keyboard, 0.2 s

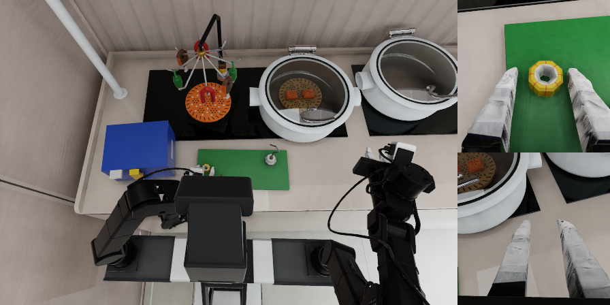R 380 603 242, 27 42 87, 96 -1 -29, 28. L -97 821 266, 15 39 91, 99 -1 -16, 46. Camera 844, -1 93 37, 100 1 0

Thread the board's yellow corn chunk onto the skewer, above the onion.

R> x1 L> x29
